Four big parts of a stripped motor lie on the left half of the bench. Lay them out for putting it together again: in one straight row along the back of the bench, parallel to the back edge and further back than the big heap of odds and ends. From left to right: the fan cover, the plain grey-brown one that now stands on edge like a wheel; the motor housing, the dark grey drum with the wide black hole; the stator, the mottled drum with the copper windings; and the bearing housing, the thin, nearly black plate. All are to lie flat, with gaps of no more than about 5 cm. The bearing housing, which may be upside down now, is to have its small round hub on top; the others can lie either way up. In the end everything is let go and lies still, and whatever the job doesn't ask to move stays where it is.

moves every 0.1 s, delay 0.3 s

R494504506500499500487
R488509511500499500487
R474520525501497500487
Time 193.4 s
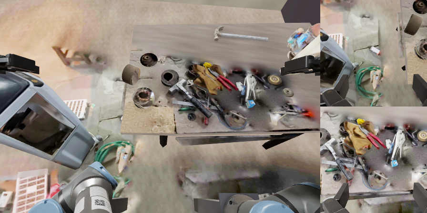C561 R593590330500588548600501499088 L403588331500588547600500499087

R465527534501497500500
R457533542501496500500
R455533543501496500500
R454534543501495500500
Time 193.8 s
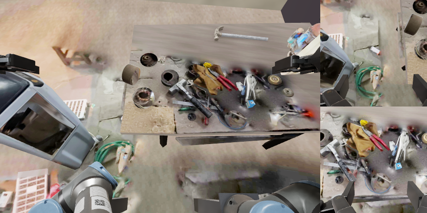C561 R588594335499587549600501501074 L403588331500588547600500499087

R454534543501495500500
R454535543501495500500
R454535544501495500500
R454535544501495500500
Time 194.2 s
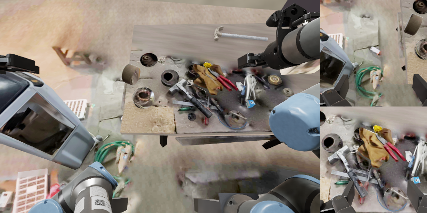C561 R571606351496586550600501506074 L403588331500588547600500499087

R454534543501495500500
R453534544502496500500
R454534544501496500500
R454534544501495500500
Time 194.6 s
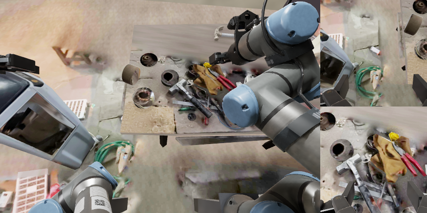C561 R555619367493586551599501512074 L403588331500588547600500499087

R454533544501495500500
R453534544502495500500
R453534544501495500500
R454534543501495500500
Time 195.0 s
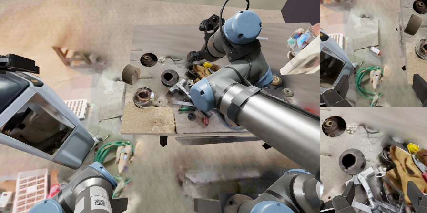C561 R538631384490585552598501518074 L403588331500588547600500499087

R453534543501495501500
R453534544502496501500
R453535544501495500500
R454535543501495500500
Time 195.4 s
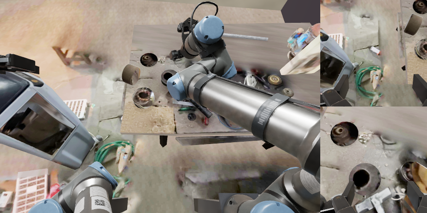C561 R522644400487584552597501524074 L403588331500588547600500499087

R454535543501495500500
R453535543501495500500
R453535544501495500500
R455534542501495500500
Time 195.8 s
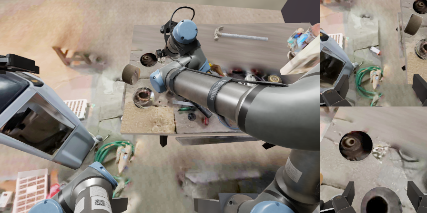C561 R505656416483583553596501529074 L403588331500588547600500499087

R457533540501496500500
R467525530501497500500
R476518521
R489509509
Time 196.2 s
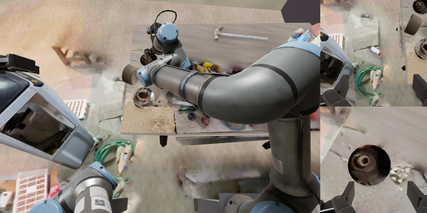C561 R489668432480582553594500535074 L403588331500588547600500499087

R495505503
hold
hold
hold
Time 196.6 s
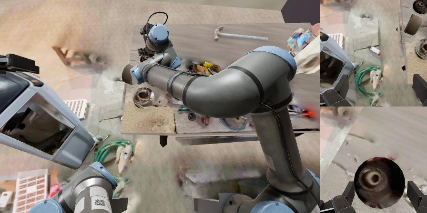C561 R481674439479582553593500537074 L403588331500588547600500499087

hold
R496504502
R493509503
R487517507500499500500
R483522509
